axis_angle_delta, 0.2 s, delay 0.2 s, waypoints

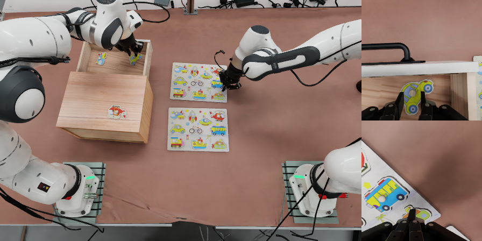R 445 -164 40, -23 23 -94, -72 -70 0, 0. L 581 284 161, 10 -1 -99, -11 -99 0, 30. Camera -52 39 1041, 31 2 -95, 0 -100 -2

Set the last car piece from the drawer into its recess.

right position: -0.1 0.0 -0.1; rotation: 0.21 -0.38 0.90 0.1
left position: 0.6 0.0 0.1; rotation: -0.36 -0.90 0.24 0.9; gripper: 2.9
